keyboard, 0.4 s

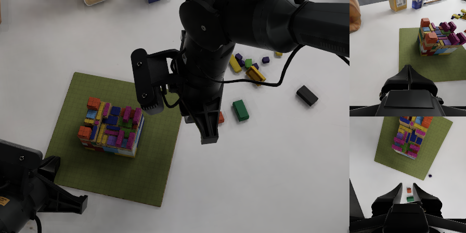R 9 616 282, -10 99 -4, -15 2 99, 26. L -201 674 217, 21 68 70, 96 0 -29, 0. Camera 688, -2 92 40, 100 2 0

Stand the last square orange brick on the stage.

R> d24 f13 w5 q4 L> r1 w1
